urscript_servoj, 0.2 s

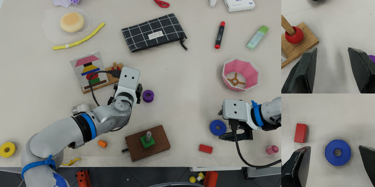R joints -51 -93 58 -3 47 9 62, 236 -226 58, 14 53 -83, 96 -27 -1, 69. L joints -82 41 -90 8 -100 9 40, 411 9 55, 77 -27 -57, -38 -92 -8, 41. Camera 76 32 671, 43 -7 -90, -15 -99 0
servoj([-0.8843, -1.6314, 1.0206, -0.0496, 0.8183, 0.1617, 1.0866]) # right
rq_move(43) # right
servoj([-1.4383, 0.7147, -1.5689, 0.1374, -1.7413, 0.1540, 0.7064]) # left
rq_move(127) # left

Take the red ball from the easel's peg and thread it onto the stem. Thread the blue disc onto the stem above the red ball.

servoj([-0.8514, -1.6560, 1.0414, 0.0001, 0.7931, 0.1404, 1.0568]) # right
rq_move(42) # right
servoj([-1.4079, 0.6620, -1.5377, 0.1710, -1.7622, 0.0763, 0.8474]) # left
rq_move(129) # left
